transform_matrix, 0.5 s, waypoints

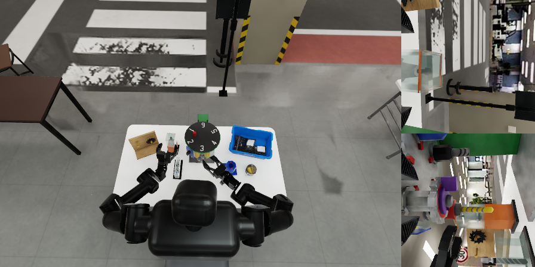R 448 -56 206, 72 70 1, -70 72 0, 48. L 561 200 190, 98 -11 -18, -11 -99 1, 89. Camera -106 -16 1473, 51 0 -86, 2 -100 1
right matrix: 0.006 -0.699 0.715 0.448 0.005 0.715 0.699 -0.056 -1.000 0.000 0.008 0.206; gripper: 0.048
left matrix: 0.180 -0.108 0.978 0.561 -0.010 -0.994 -0.108 0.200 0.984 0.009 -0.180 0.190; gripper: 0.089

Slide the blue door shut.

right matrix: 0.002 -0.703 0.711 0.405 0.004 0.711 0.703 -0.094 -1.000 0.002 0.004 0.203
left matrix: 0.141 -0.438 0.888 0.527 -0.033 -0.898 -0.438 0.184 0.990 0.032 -0.141 0.210; gripper: 0.011
